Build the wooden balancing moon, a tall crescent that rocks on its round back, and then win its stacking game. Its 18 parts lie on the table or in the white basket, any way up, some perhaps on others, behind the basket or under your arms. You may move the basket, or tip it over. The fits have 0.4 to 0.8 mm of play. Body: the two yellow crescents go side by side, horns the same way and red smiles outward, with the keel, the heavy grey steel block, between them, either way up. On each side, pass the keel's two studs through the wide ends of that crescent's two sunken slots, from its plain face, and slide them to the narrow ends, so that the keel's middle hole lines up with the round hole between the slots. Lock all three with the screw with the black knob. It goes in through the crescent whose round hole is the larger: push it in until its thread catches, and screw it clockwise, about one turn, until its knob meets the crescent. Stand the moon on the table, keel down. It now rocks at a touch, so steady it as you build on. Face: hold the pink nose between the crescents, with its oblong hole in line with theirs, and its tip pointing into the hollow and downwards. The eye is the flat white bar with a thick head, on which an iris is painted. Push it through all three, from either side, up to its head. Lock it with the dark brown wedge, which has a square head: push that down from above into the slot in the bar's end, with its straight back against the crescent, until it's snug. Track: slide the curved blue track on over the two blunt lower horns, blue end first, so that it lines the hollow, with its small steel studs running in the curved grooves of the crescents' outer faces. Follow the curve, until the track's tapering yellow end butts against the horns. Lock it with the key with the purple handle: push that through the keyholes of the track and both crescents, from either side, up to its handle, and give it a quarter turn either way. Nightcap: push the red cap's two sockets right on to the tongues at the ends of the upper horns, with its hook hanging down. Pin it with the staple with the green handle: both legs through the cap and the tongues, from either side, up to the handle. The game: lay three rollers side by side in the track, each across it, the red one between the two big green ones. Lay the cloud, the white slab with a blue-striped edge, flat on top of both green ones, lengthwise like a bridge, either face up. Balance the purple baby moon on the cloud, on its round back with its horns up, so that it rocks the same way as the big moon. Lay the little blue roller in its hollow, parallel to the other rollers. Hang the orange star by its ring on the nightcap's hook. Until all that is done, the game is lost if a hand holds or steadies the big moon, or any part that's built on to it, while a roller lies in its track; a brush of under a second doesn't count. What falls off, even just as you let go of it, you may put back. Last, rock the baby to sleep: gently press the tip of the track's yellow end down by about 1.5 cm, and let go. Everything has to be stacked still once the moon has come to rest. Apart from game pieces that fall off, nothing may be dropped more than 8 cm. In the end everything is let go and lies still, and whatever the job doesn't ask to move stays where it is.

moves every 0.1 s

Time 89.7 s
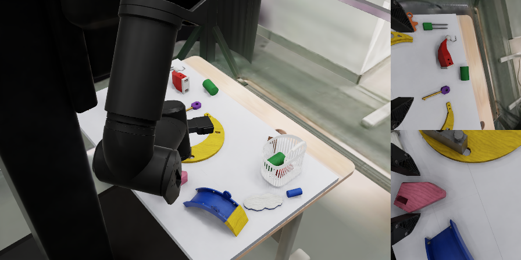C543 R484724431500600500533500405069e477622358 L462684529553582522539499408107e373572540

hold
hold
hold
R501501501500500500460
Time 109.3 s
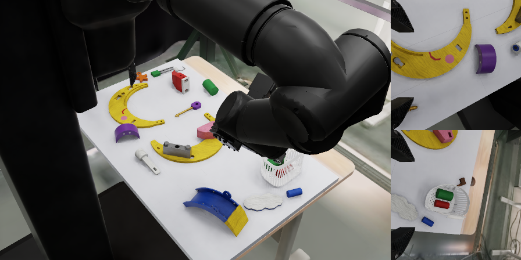C543 R544684426535582546580500440107e539571339 L434713518506596474403500477106e373587534

L500514497500500500485
L499517496500500500476
L499517497500500501483
L499515498500500501490
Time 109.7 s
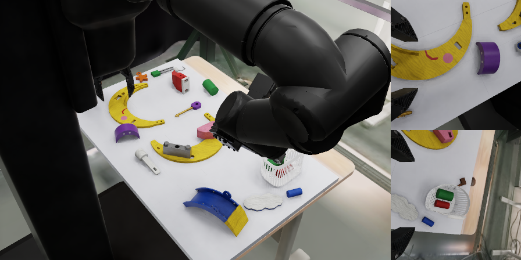C543 R544684426535582546580500440107e539571339 L434719516506596474403500477082e373592531

L499513498
L499511499
L499506500
L499505500
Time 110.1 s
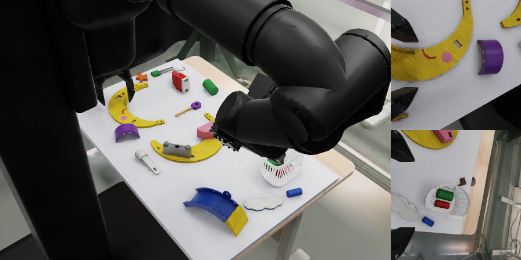C543 R544684426535582546580500440107e539571339 L434723516506596474403500477081e374596530

L499507500
L499508499
L499508500
L500507500
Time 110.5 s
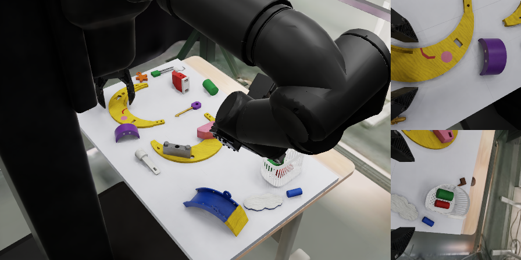C543 R544684426535582546580500440107e539571339 L434725515506596474403500477081e375598529

L499504500
hold
hold
hold
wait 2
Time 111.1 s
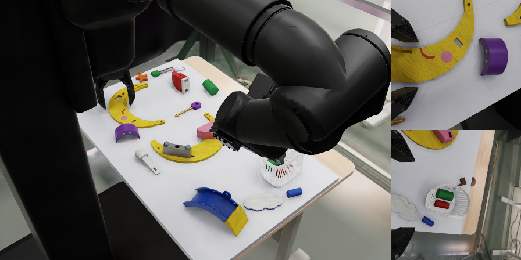C543 R544684426535582546580500440107e539571339 L434726515506596474403500477081e375599528

L499500500500500500460
L499500500500500500460
L499500500500500500460
L499500500500500500460
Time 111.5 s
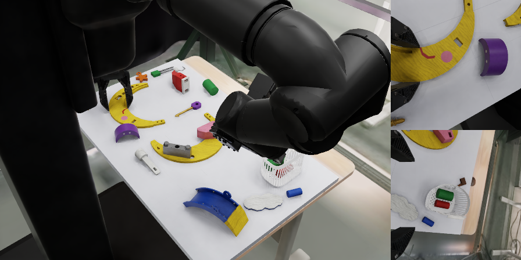C543 R544684426535582546580500440107e539571339 L435726515506596474403500477063e375598528

L499500500500500500460
L499500500500500500460
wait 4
L500487499
L501474498500499500490
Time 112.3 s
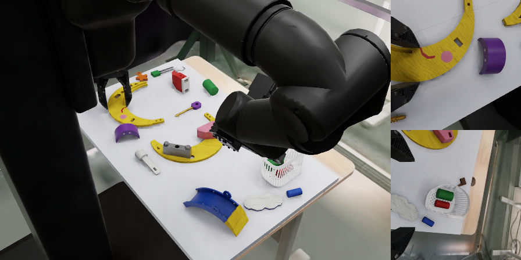C543 R544684426535582546580500440107e539571339 L434725515506596474403500477063e375597529

L511475492500492500490
L518483484500487500490
L523487477499484499490
L525489476499482499490
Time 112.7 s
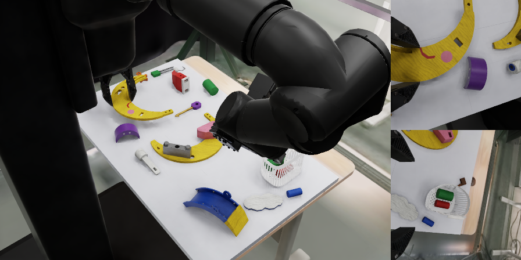C543 R544684426535582546580500440107e539571339 L439717511509597477408500461063e372594529

L526490475499482499490
L527489475499482499490
L527489476499482499490
L527489476499482498490
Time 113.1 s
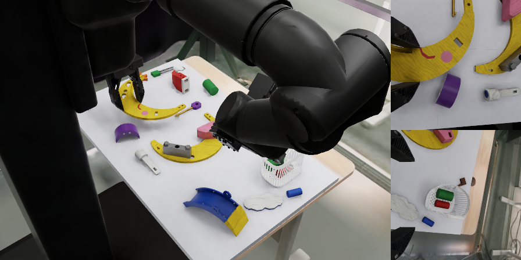C543 R544684426535582546580500440107e539571339 L450713502516597481424500435063e371603520

L527489476499481498490
L527490476499481499490e505528465
L527490476499482499490e508529462
L526491475499482499490
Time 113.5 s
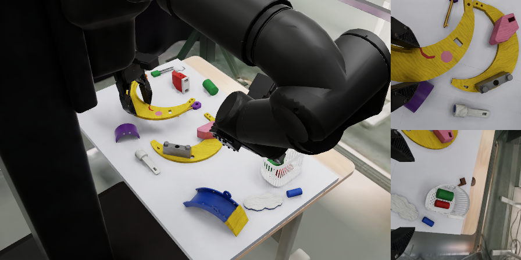C543 R544684426535582546580500440107e539571339 L458710495520597486442500419063e373612508

L526492476499482499490
L528493476499482498490
L529494478499481498490
L528496477499481499490
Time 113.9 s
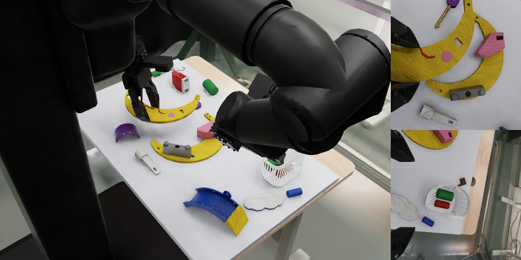C543 R544684426535582546580500440107e539571339 L468708485524597492469500405063e381622490

L526498477499482499490
L526499478499482499490
L524501478499481500490
L524502478499481500490
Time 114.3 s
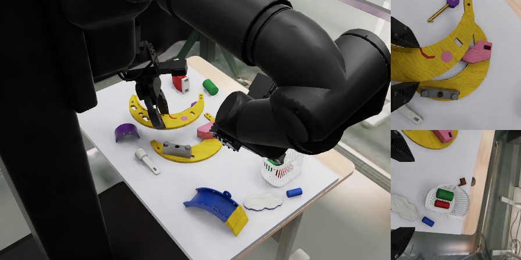C543 R544684426535582546580500440107e539571339 L479708477526596500495501400063e390627471

Re500500500 L514501485499489500490e517499465
Re500500500 L503501494499497500490e505500492
Re500500500 L500500501e500501505
L511500494500492500490
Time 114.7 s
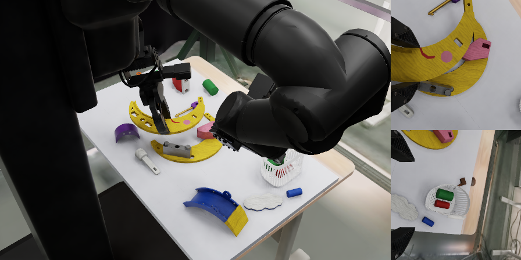C543 R544684426534582546580500440107e539571339 L481708474526597501503500400063e394627463

L522500486501484499490
L525502476499481499490
L522503481499481500490
L526501485500480500490e518511521
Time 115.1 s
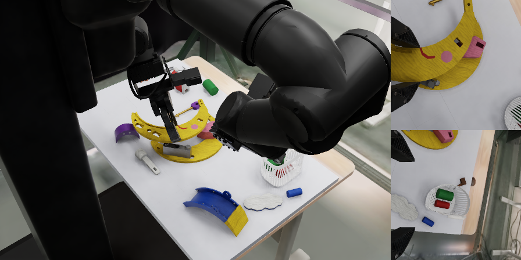C543 R544684426534582546580500440107e539571339 L488710466526596506522500402063e400627460

L526499485500479500490e518510518
L521500487500480501490e517508515
L511501493500486502490e512506513
L508502495500493501490
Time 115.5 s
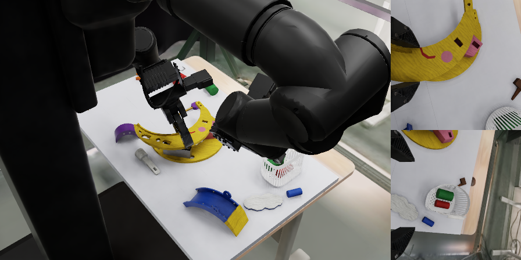C543 R544684426534582546580500440107e539571339 L494710461524597511542500409063e405630464

L509501496500495500490
L510499493499495500490
L510499494500495499490
L510499495500495499490
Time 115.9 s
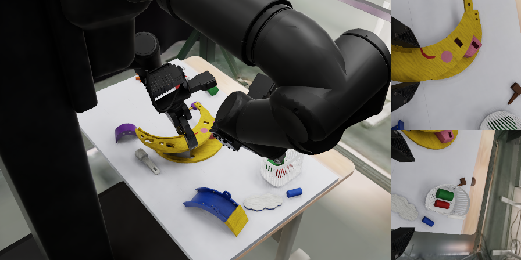C543 R544684426534582546580500440107e539571339 L497710460523597513548501412063e406630464

L509499493499496500490e507503507
L509499495500496499490
L507500498
L503500499
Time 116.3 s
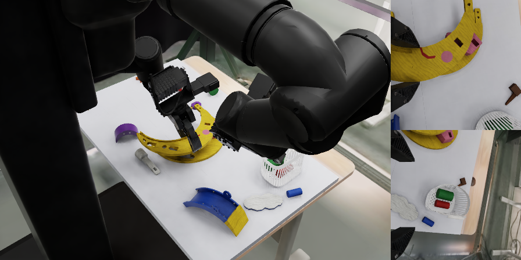C543 R544684426534582546580500440107e539571339 L499711458522597514553500415063e408631465

L503498499e503502507
L504498500e503502507
L503499502
L502499501
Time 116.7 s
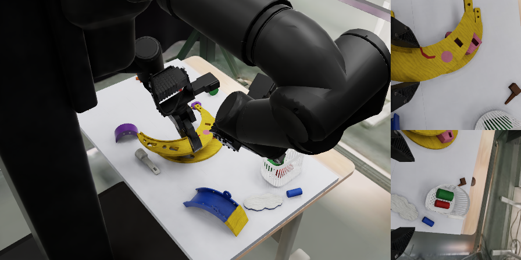C543 R544684426534582546580500440107e539571339 L499711458522597514553500415063e409631467

L502499500
L502499500
L503499500
L502499500
L503499501
L503498501
L503498501
L503499501
L510499505
L518499510
L516498508
L514498507500499500490e514504518
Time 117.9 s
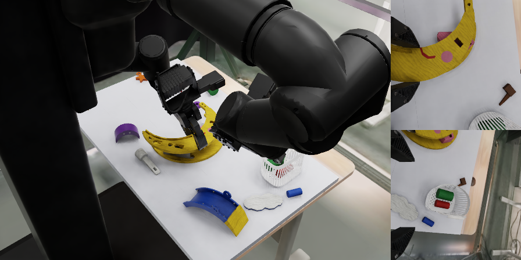C543 R544684426534582546580500440107e539571339 L503711460522597514553500415063e412632469

L514499506e515505522
L516499511
L510499506
L508498503
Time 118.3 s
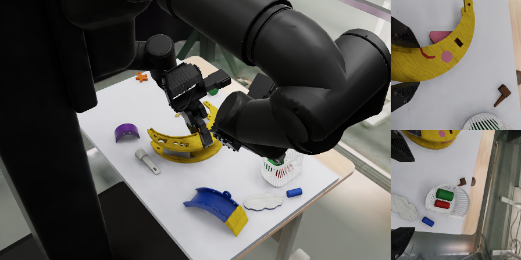C543 R544684426534582546580500440107e539571339 L506711463521597514553501415063e417633475

L509498503e509502517
L511498504e511502520
L510499508
L509499505
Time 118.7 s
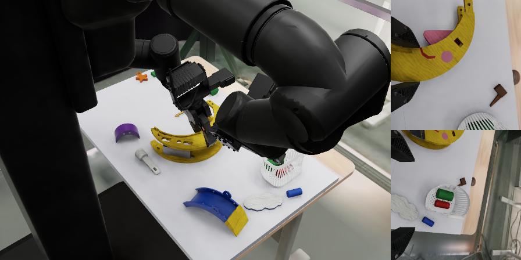C543 R544684426534582546580500440107e539571339 L509711464521597514553501415063e419633479

L508499504
L507498501e507500511
L505497500e505500510
L503499502
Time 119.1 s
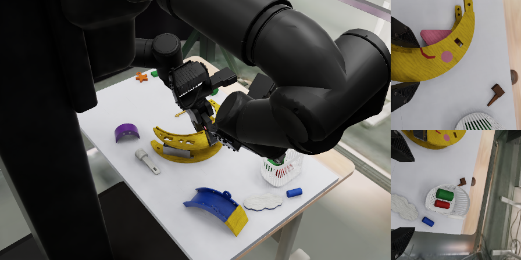C543 R544684426534582546580500440107e539571339 L510711465521597514553501415063e421634482

L502499500
L502499500
L503498501
L503498501
L503498501
L502499500
L502499500
L502499500
L502499500
L502499500
L501502500
L501505500500499500490
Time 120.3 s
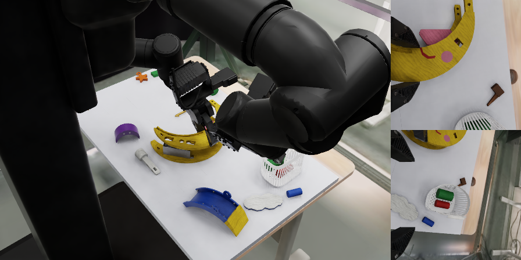C543 R544684426534582546580500440107e539571339 L511712465522597514553500415063e421634482

L500504500
Le501500505
Le501500505
hold
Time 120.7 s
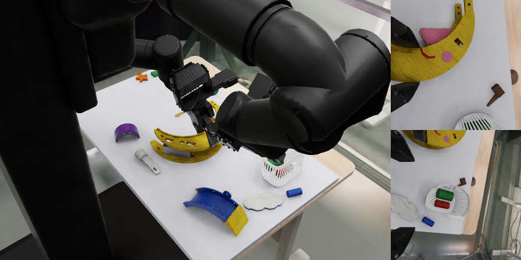C543 R544684426534582546580500440107e539571339 L511712464522597514554500416063e422634483

hold
hold
L498501502
L497501502501501500490
hold
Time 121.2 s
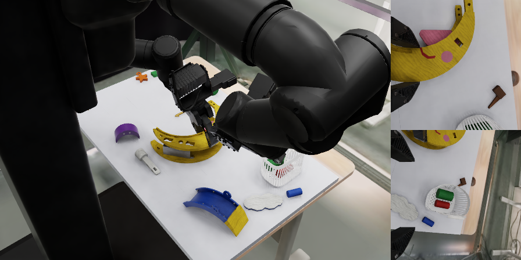C543 R544684426534582546580500440107e539571339 L510713465521597515553501415063e421634484

Le501500505
Le501500505
hold
hold
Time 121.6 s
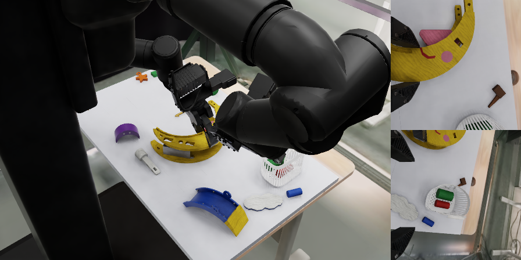C543 R544684426534582546580500440107e539571339 L510713465522596515553501415063e421634485

L500500499
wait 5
L500501500
L500503500
L500504500
L501503500
L500502501e503499510
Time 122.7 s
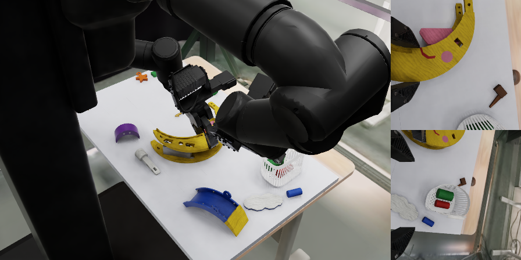C543 R544684426534582546580500440107e539571339 L510714464522597515553501415063e422633485

Le503499510
hold
hold
hold
L500502501
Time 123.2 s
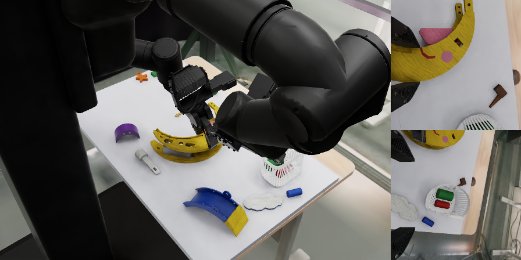C543 R544684426534582546580500440107e539571339 L510714464522596515553501415063e422633487

L500503501
L500504501
L500504501
L500502501e503499508
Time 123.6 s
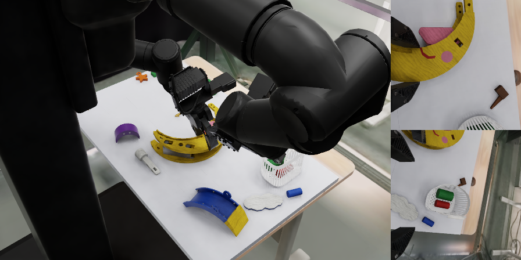C543 R544684426534582546580500440107e539571339 L510715465522597515553501415063e423633487

Le503499508
hold
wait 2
L500501500
L500501500500500499490
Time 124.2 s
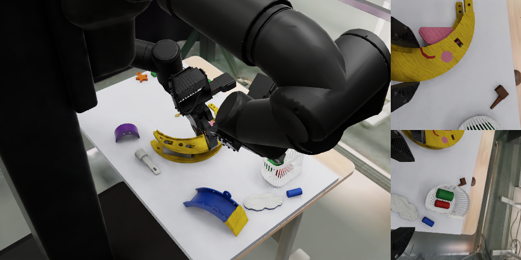C543 R544684426534582546580500440107e539571339 L510715465522596515553501415063e423633489

hold
hold
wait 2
L498501501
L497501501
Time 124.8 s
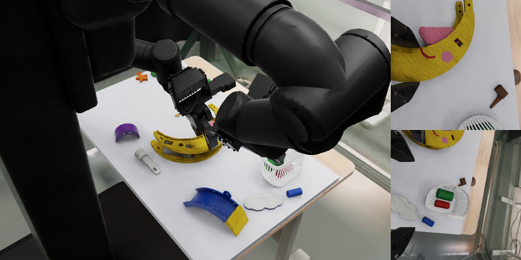C543 R544684426534582546580500440107e539571339 L510715465523596514553500415063e423633490

L496500502
L494500503
L494501502500499500490
L495501501500498500490e499499507
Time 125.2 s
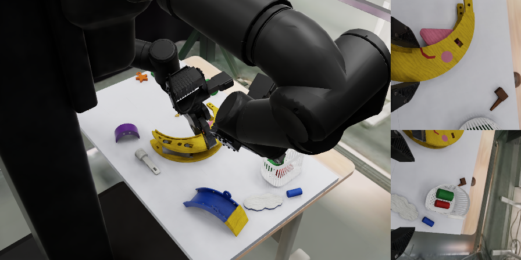C543 R544684426534582546580500440107e539571339 L509715466523596515554500416063e421633490

L497500499e502499508
L498500497501502501490
L498501496500504501490
L499501497500504500490
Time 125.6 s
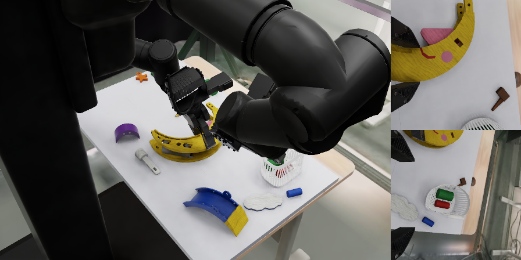C543 R544684426534582546580500440107e539571339 L509715465523596515553501415063e422633493

L496500500500501500490
L493500501500499500490
L493501501
L496501499e499499505
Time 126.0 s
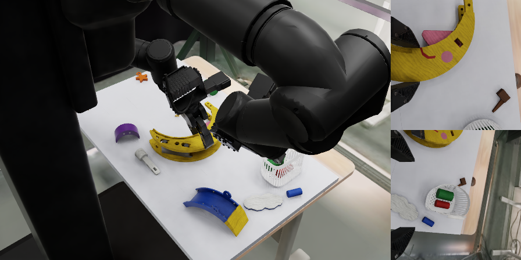C543 R544684426534582546580500440107e539571339 L507715466523596515553501415063e421633493

L498501499e501499505
L498501498
L498501498
L498501498
L498501498
L498501498
L498501499
L499500499
L499500499
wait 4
L496500500
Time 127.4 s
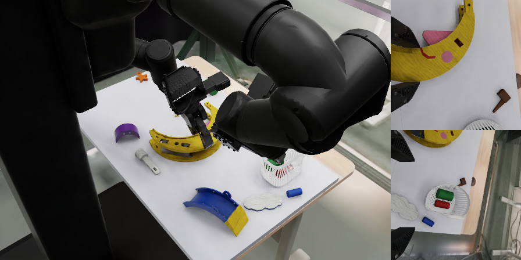C543 R544684426534582546580500440107e539571339 L507715466523596515553501415063e421633495

L493500501
L495500500
hold
hold
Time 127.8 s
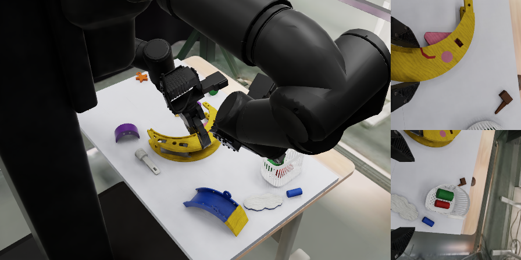C543 R544684426534582546580500440107e539571339 L505715466523596515553501415063e420632495

hold
L500500500500499500518
L500500500500500500518
L500500499500500500516
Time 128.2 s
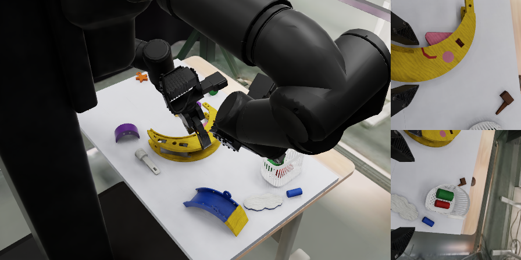C543 R544684426534582546580500440107e539571339 L505715466522596515553501415076e419632495

L502500500500500500507
L502499501
L503499501
L504498500
L504498500
L504498501
L504498501
L504498501
L504498501
L504498501
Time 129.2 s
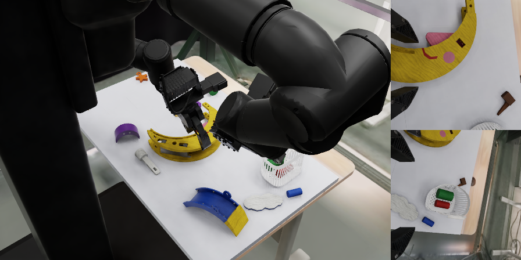C543 R544684426534582546580500440107e539571339 L505716466522596515553502415080e419632495

L503499500
L502499500
hold
L500491499
